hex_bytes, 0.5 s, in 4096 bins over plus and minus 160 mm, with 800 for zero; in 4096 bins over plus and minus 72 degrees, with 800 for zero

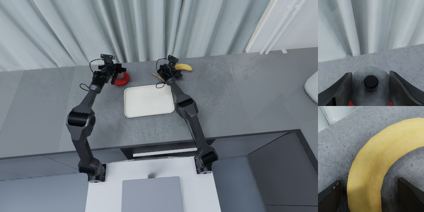R 93 900 794, 32 71 62, 86 5 -50, 67. L -268 773 732, 12 52 85, 99 0 -14, 44. Camera 917, -1 87 50, 100 1 0

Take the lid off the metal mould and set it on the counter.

8067F87F08037F97FF5647F67FA8018008008008F6
